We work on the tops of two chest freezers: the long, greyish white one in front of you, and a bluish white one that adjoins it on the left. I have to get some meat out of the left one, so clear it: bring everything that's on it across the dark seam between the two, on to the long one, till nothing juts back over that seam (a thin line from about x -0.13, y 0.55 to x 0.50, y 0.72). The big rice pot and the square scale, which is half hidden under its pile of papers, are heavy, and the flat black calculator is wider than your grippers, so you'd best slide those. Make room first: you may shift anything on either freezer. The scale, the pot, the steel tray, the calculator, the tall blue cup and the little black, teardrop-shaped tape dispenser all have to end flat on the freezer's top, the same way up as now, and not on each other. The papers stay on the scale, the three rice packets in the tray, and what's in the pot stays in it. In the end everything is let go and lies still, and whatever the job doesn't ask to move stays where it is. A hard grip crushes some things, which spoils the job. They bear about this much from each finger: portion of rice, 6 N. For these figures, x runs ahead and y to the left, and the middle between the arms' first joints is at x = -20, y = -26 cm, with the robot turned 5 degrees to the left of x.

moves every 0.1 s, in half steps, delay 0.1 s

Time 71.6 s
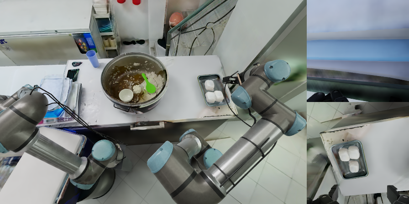C562 R610667375505588547400500509088 L281756385509591540509539409067

L571494517
L581494516
L579494518
L585494518
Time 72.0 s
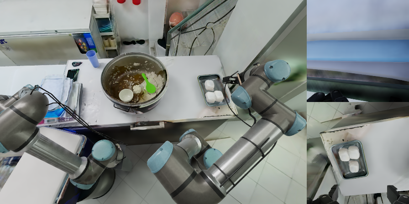C562 R610667375505588547400500509088 L285756386509591540509539408067

L575494518
L573494515
L573492515
L581492518
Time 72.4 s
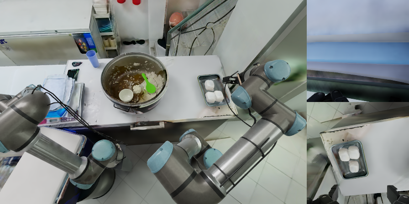C562 R610667375505588547400500509088 L288756386509591540509539408067

L573492517
L577492516
L573490515
L581492518500504498500
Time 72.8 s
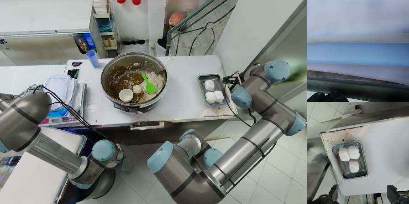C562 R610667375505588547400500509088 L290756387509591540509539408067

L583492518
L591490519
L589490519
L595492521
